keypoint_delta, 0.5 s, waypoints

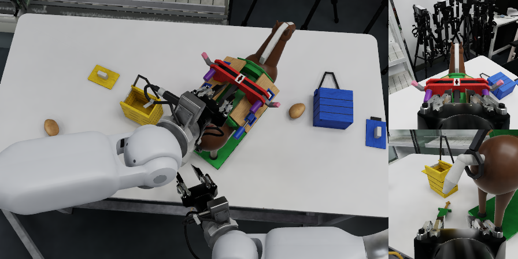R -24 989 256, -37 53 76, 92 10 38, 41. L 77 771 382, 50 54 68, 79 3 -61, 25. Camera 1081, 0 94 35, 100 0 0

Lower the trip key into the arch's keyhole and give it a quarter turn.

R390525547567553498586541462 L500500500503500497496500503
